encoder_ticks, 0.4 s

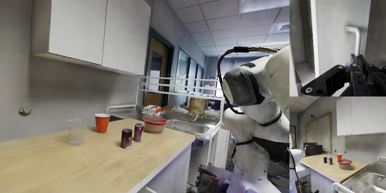R joints 79 49 32 -100 -75 92 60, 39 589 62, 83 -3 -56, -56 2 -83, 8. Camera 85 741 464, 54 -84 -6, -83 -54 9
2942,2601,2410,908,1199,3096,2733,8

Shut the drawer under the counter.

2905,2574,2390,873,1178,3129,2720,0
